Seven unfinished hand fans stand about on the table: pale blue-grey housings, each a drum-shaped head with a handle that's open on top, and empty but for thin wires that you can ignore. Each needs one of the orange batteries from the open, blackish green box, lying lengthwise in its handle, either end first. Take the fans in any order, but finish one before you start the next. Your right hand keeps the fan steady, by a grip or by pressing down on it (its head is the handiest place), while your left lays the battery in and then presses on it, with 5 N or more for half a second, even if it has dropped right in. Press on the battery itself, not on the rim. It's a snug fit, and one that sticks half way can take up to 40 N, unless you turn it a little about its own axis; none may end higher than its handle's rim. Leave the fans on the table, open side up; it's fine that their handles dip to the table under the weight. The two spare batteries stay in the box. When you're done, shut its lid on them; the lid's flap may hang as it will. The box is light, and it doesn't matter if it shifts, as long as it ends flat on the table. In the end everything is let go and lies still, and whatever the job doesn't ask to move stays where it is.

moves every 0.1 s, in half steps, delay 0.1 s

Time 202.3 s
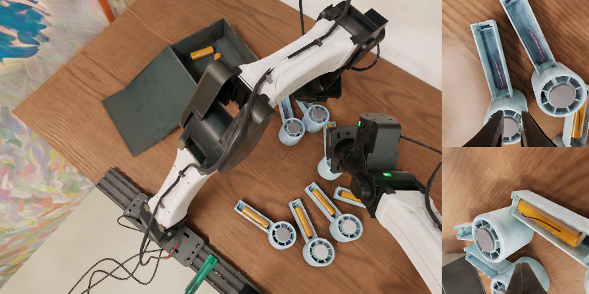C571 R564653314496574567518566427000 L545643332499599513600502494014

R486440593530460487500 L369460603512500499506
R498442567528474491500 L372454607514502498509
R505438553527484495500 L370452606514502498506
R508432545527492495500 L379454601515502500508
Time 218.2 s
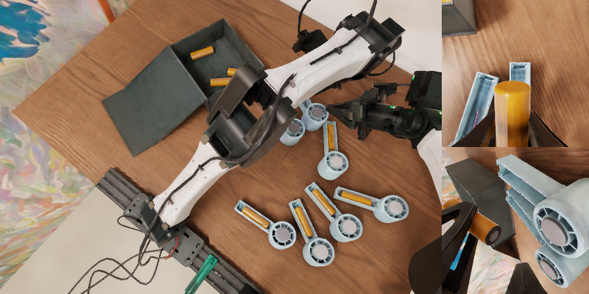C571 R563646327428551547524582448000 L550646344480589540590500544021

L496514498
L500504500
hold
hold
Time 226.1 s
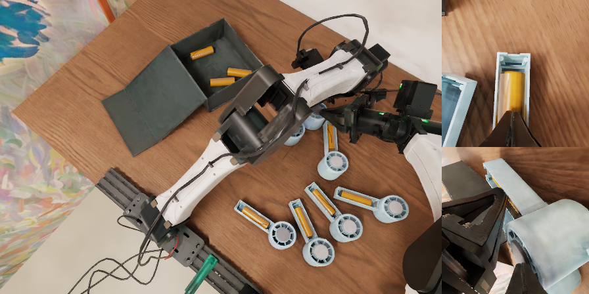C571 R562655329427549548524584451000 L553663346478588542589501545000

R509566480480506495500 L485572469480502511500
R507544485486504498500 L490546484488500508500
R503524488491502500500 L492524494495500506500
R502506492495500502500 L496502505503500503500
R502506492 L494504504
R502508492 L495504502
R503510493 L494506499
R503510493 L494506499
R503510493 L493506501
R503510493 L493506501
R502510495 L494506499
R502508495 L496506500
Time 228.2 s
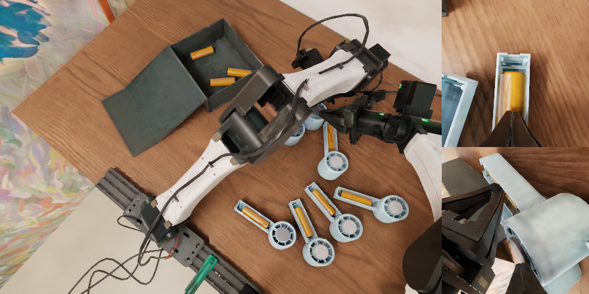C571 R561655327426550545523582448000 L552662346477588541589502545000

R457404474520546472500 L477406536502490496505
R437396465519580463500 L443372547504470486508
R421390471524600458500 L417352552505454478508
R446414480521610459500 L384386533498428475512
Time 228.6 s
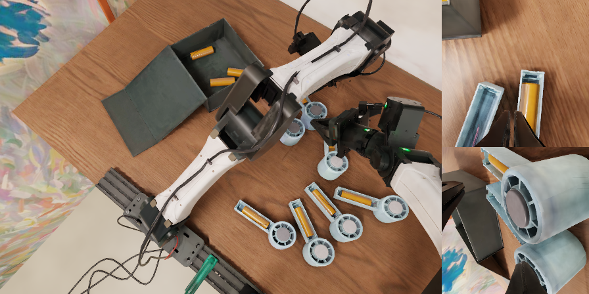C571 R552651320446556563527582449000 L545650348473590534586507551004

R484442486520616461500 L375410520499410469509
R523470497520606465500 L369432508499398464513
R546476501521594468500 L368440501500394462509
R548468506523568480500 L373448499500396462512
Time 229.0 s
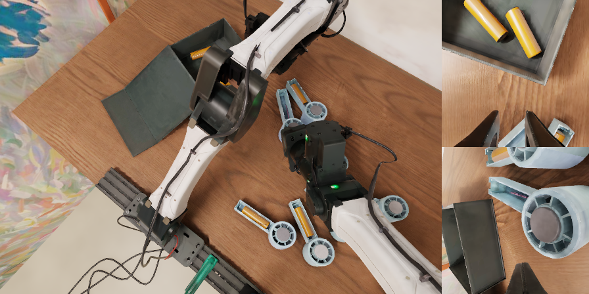C571 R539650315491561579524578442000 L523641352471595514555504583021

R542474508521546488500 L382458499499400464508
R532480506515528496500 L414486509500418471508
R518482504511516501500 L443510520501436478500
R508474506510510502500 L477524522504462486500
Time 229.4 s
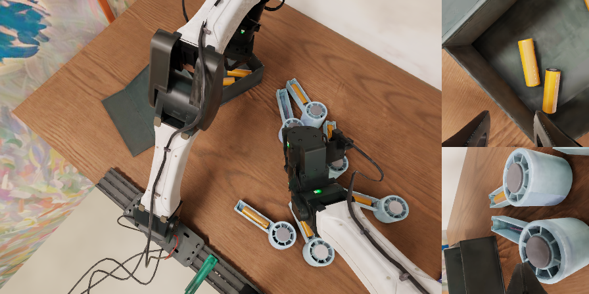C571 R545650315515556581519579442000 L502639353482598497508504600033

R501472507512506503500 L499532522503480493500
R498472508512504503500 L507528514503490497500
R497474507509502504500 L504526511
R497474507509502504500 L500516504
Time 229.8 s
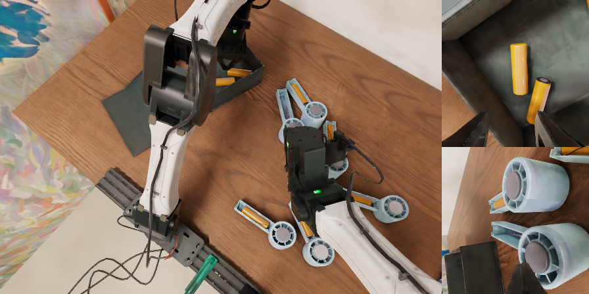C571 R546650315517556581518579442000 L501644357487599497497502600034

R497474507509502504500 L498508504
R497474507509502504500 L498504504
R497474507509502504500 L498504504
R497474507509502504500 L498504504
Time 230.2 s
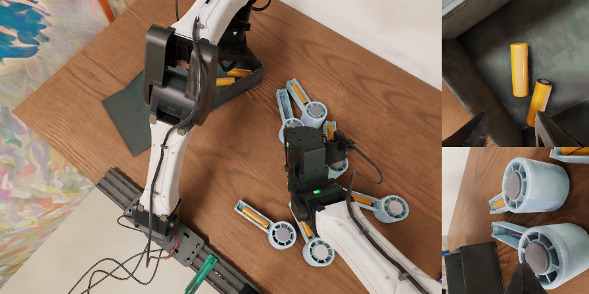C571 R546650315517556581518579442000 L502645357488599497496503600034

R497474507509502504500 L497502503
R497476507509502504500 L497502503
R497478507509500504500 L497502503
R498482504505500502500 L498502504
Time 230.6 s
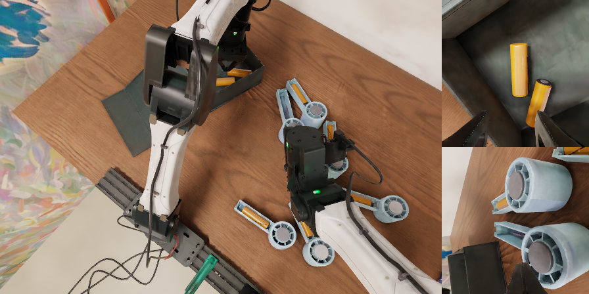C571 R545649316517555582517580443000 L502645357488599497496502600034

R499484502 L498502504
R499486502 L498502504
R499486502 L497500503
R499484502 L497500503
R499484502 L497500503
R499486502 L498500504
R499484502 L498500504
R499484502 L498500504
R499486502 L497500503
R499486502 L496500505
R498460505507500503500 L495506506498498504500
R498434510510500502500 L493512510496498505500
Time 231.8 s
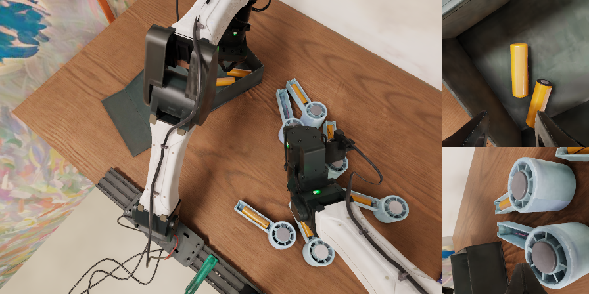C571 R545648316517554582517581444000 L502645357487599497496503600034

R494412513514500504500 L490534517491496511500
R491386520519500506500 L483548519484496515500
R490414517519500506500 L480560520487494514500
R493462510515500505500 L477562520492494514500
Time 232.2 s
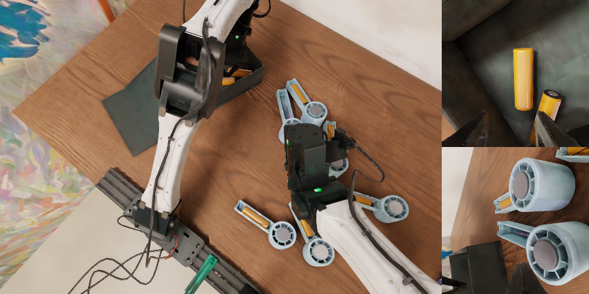C571 R545646316517555582517580443000 L501654357483598487494512599034

R498484505510500502500 L480532520498496510500
R501508498502500501500 L485528519503498508500
R501526494496500498500 L486534516506500507500
R500522496 L486540511506500507500
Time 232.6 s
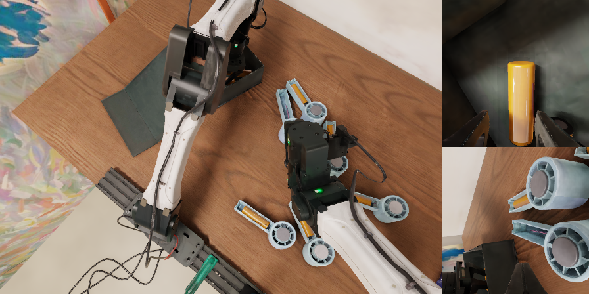C571 R544643317517551584515583446000 L500663358481596482492517598034

R500518496 L481542498498500508500
R501508498 L483528499498500508500
L484518501501500507500
L485510504502498505500
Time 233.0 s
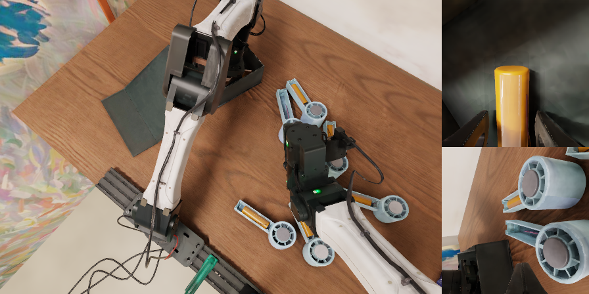C571 R544646317517552583516582445000 L500669358480596481492517598034

L485506504501498507500
L485504504501500507492
L485506504502500505492
L487506505502500505484
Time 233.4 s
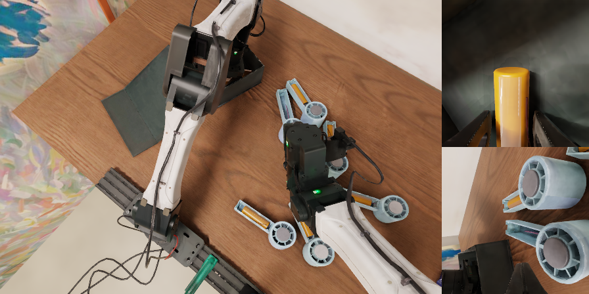C571 R544646317517552584516582445000 L500669358480596482492517598029

L486504502502500505484
L487504500500500504487
L485504500499500506492
L485502500499498506492
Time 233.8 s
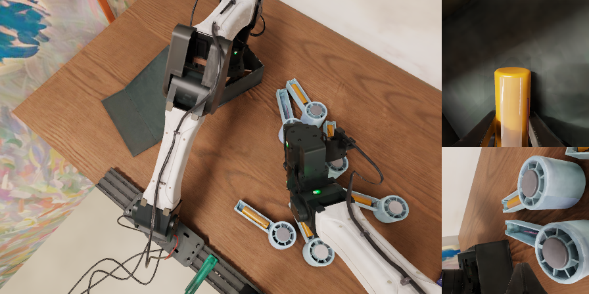C571 R544646316517552584516582445000 L500669358480596483492516598021

L488492503500500504492
L489478506503500503490
L490462508
L491450511505500502490
